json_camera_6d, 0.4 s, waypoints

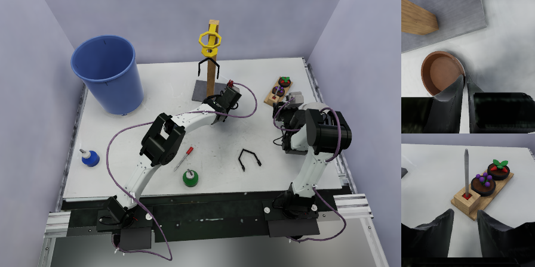R 345 -131 1073, -12 -83 55, 99 -11 5, 36. L 70 -96 1103, 7 -26 96, 87 48 7, 4. Camera 957, 0 -47 -88
{"right": {"position": [0.345, -0.131, 1.073], "rotation": [-0.016, -0.550, -0.835, 0.993, -0.108, 0.053], "gripper": 0.036}, "left": {"position": [0.070, -0.096, 1.103], "rotation": [0.480, -0.838, -0.259, 0.874, 0.480, 0.069], "gripper": 0.004}}

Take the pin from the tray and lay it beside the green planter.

{"right": {"position": [0.341, -0.173, 1.101], "rotation": [-0.015, -0.549, -0.835, 0.992, -0.110, 0.055], "gripper": 0.035}, "left": {"position": [0.071, -0.095, 1.103], "rotation": [0.481, -0.838, -0.259, 0.874, 0.480, 0.069], "gripper": 0.029}}
